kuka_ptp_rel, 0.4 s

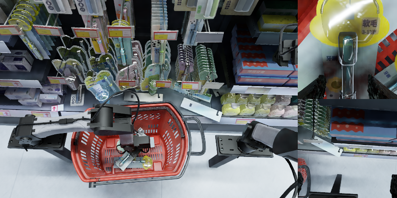R joints -22 62 93 -93 -10 -21, 188 -441 736, 48 0 -88, 2 -100 2, 94. L joints -84 172 81 5 -5 -45, 48 49 90, 8 -6 -100, -63 -78 0, 49. Camera -206 -25 1222, 45 0 -90, 3 -100 2

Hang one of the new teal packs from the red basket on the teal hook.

L: PTP_REL {A1 0.24, A2 0.10, A3 -0.03, A4 0.45, A5 0.36, A6 0.22}
L: GRIP(49.8)
